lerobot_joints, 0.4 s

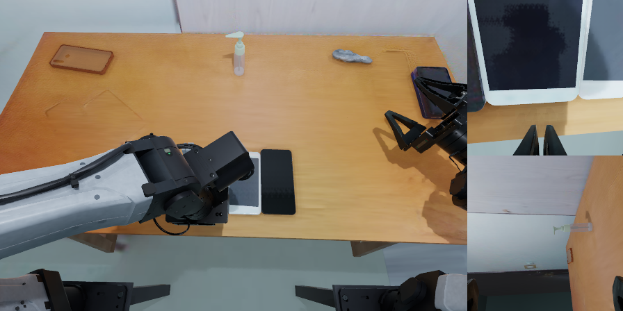R joints -30 97 26 68 -69 89, 358 -326 158, 78 63 -2, -3 1 -100, 94. L joints -56 93 59 -49 0 -56, 168 52 50, 7 -10 -99, -1 -99 10, 7. Camera 49 -1 554, 43 0 -90, 1 -100 0
{"right_j1.pos": -30.0, "right_j2.pos": 97.2, "right_j3.pos": 25.9, "right_j4.pos": 68.2, "right_j5.pos": -68.6, "right_j6.pos": 88.6, "right_grip.pos": 96, "left_j1.pos": -55.9, "left_j2.pos": 92.7, "left_j3.pos": 58.7, "left_j4.pos": -48.7, "left_j5.pos": -0.3, "left_j6.pos": -55.5, "left_grip.pos": 7}

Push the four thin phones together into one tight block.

{"right_j1.pos": -30.0, "right_j2.pos": 97.2, "right_j3.pos": 25.9, "right_j4.pos": 68.2, "right_j5.pos": -68.6, "right_j6.pos": 88.6, "right_grip.pos": 96, "left_j1.pos": -50.1, "left_j2.pos": 80.5, "left_j3.pos": 48.3, "left_j4.pos": -48.6, "left_j5.pos": 0.0, "left_j6.pos": -49.1, "left_grip.pos": 7}
